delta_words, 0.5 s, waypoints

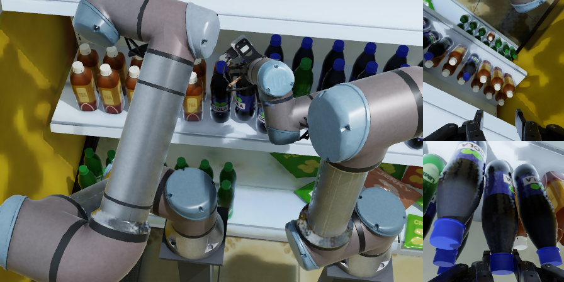R 102 1068 1004, -14 64 76, -98 0 -18, 32. L -190 756 846, -22 88 43, -89 0 -47, 45. Camera 1792, 0 82 57, 100 0 0

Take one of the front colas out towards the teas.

R right 3 down 9 away 21 cw 3 close 32 L right 0 open 1
